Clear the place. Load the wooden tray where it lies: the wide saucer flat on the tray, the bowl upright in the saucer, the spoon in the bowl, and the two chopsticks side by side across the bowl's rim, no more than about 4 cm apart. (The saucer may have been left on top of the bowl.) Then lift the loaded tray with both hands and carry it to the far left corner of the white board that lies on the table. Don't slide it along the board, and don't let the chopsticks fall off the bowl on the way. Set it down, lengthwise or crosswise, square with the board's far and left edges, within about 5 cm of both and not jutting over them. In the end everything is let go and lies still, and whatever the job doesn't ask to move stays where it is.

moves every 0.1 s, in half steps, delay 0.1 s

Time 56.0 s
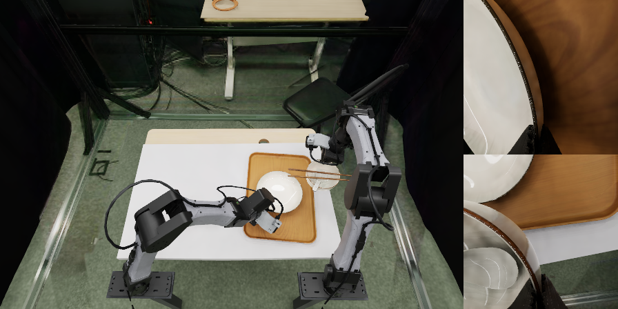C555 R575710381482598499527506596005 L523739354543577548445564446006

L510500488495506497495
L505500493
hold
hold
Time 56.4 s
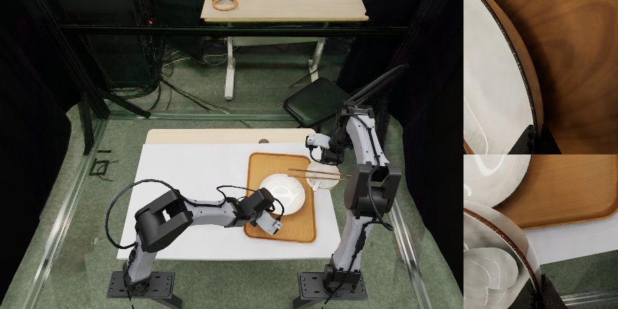C555 R575710381482598499527506596005 L525740352546577544445563446006

hold
L498498500500498500519
L498498500500498500519
L498500500500498502515
L494500501
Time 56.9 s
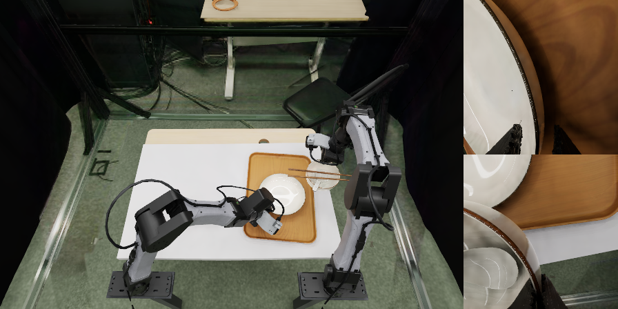C555 R575710381482598499527506596005 L525740352546577544445564446024

L494500501
L494500501
L486482493
L475466481
L466458477497488505500
L460448478493476508500
L461448488490462508500
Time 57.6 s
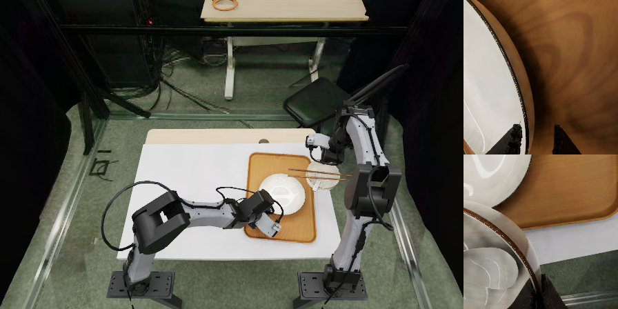C555 R575710381482598499527506596005 L523738349545578543444562445024

L460456494486452513500
L459458501484446512500
L456462503483442514500
L447474501481442514500
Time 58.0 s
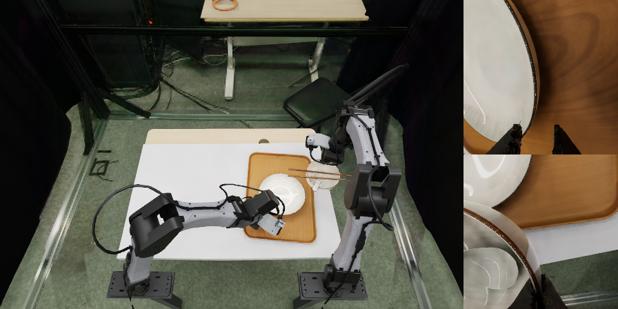C555 R575710381482598499527506596005 L521733348534583545453556432024

L442484498477442517500
L438496495476442520500
L438504495474442520500
L436506495474442520500
